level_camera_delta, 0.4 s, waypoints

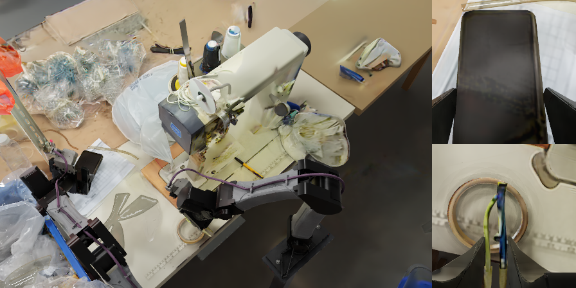R -65 1187 496, -48 83 29, 57 4 82, 19. L -450 1190 667, 27 39 88, 95 2 -30, 77. Camera 1255, 0 84 55, 100 0 0

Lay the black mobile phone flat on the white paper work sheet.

R481509494499484501487 L500530497495499498487
